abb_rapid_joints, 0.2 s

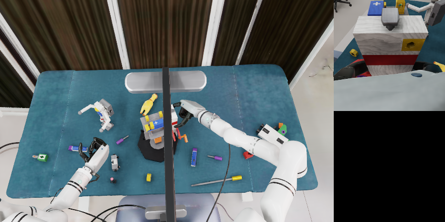R joints 51 -79 39 -79 -36 8 -14, 499 -55 198, -23 83 -50, 97 26 -1, 66, tips -13 87 133, -25 140 150, -24 69 86, -40 74 74, -55 78 62. L joints -27 -56 -3 -124 -99 -64 -51, 391 288 257, 81 54 -24, 48 -84 -25, 48, tips -11 89 128, 3 131 152, 10 72 83, 28 75 80, 45 79 71. Camera -43 0 1238, 49 -2 -87, -6 -100 -1
T_ROB_R: MoveAbsJ [51.0,-78.7,38.9,-79.2,-36.0,8.0,-14.4], vmax, fine, tool0;
T_ROB_R: g_MoveTo 65.6;
T_ROB_R: Set_thumb [-12.6,87.0,132.9];
T_ROB_R: Set_index [-25.3,140.2,150.3];
T_ROB_R: Set_middle [-23.9,68.8,85.9];
T_ROB_R: Set_ring [-39.5,74.4,73.5];
T_ROB_R: Set_little [-55.4,77.6,62.1];
T_ROB_L: MoveAbsJ [-26.7,-56.0,-2.6,-123.6,-99.3,-63.8,-50.6], vmax, fine, tool0;
T_ROB_L: g_MoveTo 48.3;
T_ROB_L: Set_thumb [-11.4,88.5,128.5];
T_ROB_L: Set_index [2.6,130.7,151.5];
T_ROB_L: Set_middle [10.2,72.4,83.3];
T_ROB_L: Set_ring [28.4,75.3,79.8];
T_ROB_L: Set_little [45.0,79.3,70.7];

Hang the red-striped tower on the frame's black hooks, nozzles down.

T_ROB_R: MoveAbsJ [51.0,-79.0,39.0,-78.8,-35.9,7.7,-14.7], vmax, fine, tool0;
T_ROB_R: g_MoveTo 17.8;
T_ROB_R: Set_thumb [-12.6,86.8,133.1];
T_ROB_R: Set_index [-25.2,140.8,150.3];
T_ROB_L: g_MoveTo 54.5;
T_ROB_L: Set_thumb [-11.5,88.7,128.2];
T_ROB_L: Set_index [2.6,130.3,151.5];
